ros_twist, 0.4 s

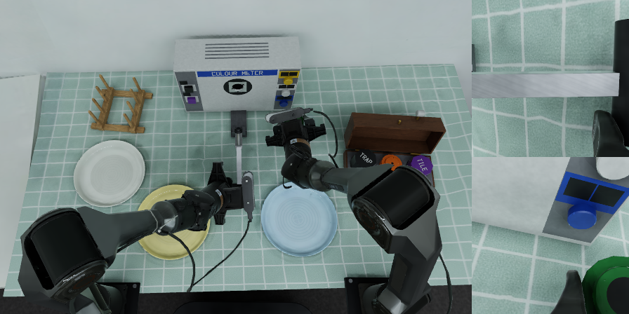R 432 -138 60, 84 -7 -54, 8 -96 26, 50. L 263 32 33, 48 -23 -85, -87 -1 -49, 18. Camera 3 -5 858, 38 2 -92, 0 -100 -2

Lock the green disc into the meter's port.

right_twist: {linear: {x: 0.000, y: 0.064, z: 0.024}, angular: {x: -0.45, y: -0.17, z: 0.54}}
right_gripper: {position: 0.008}
left_twist: {linear: {x: 0.000, y: 0.000, z: 0.000}, angular: {x: 0.00, y: 0.00, z: 0.00}}
left_gripper: {position: 0.000}
